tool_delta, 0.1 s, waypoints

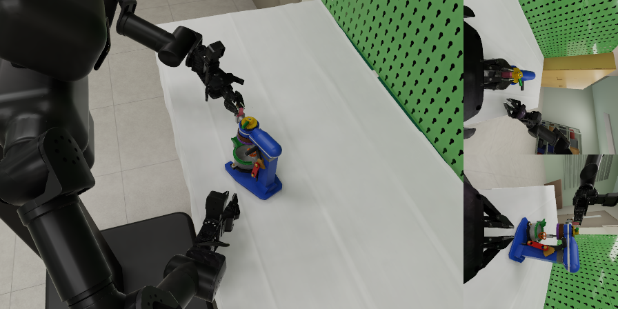R -3 975 592, 31 32 89, 94 0 -33, 15. L 22 812 811, 56 24 -79, -82 -1 -58, 14. Camera 1050, 0 79 61, 100 0 0

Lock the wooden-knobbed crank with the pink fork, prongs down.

R500500500500500500501 L499500500501499499518
